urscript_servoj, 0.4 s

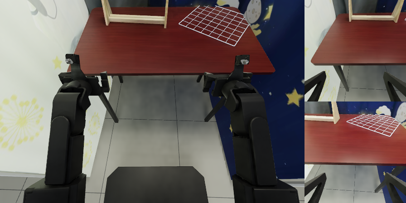R joints 2 5 -1 -114 -5 0 43, 554 -225 100, 93 1 -36, 2 -100 2, 99. L joints -1 -6 3 113 5 0 -43, 559 243 99, 93 2 -36, 1 -100 -3, 99. Torso joints 100. Base. Camera 219 24 476, 51 -1 -86, -1 -100 0
servoj([0.0301, 0.0929, -0.0205, -1.9844, -0.0854, 0.0049, 0.7528]) # right
rq_move(2) # right
servoj([-0.0187, -0.1074, 0.0483, 1.9691, 0.0886, -0.0028, -0.7514]) # left
rq_move(2) # left
set_torso([0.100])
set_base([0.000, 0.000, 0.0000])

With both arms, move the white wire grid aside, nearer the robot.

servoj([-0.0148, 0.0547, 0.0012, -1.9774, -0.0154, -0.0361, 0.9021]) # right
rq_move(51) # right
servoj([0.0566, -0.0869, 0.0104, 1.9577, 0.0482, 0.0090, -0.9544]) # left
rq_move(52) # left
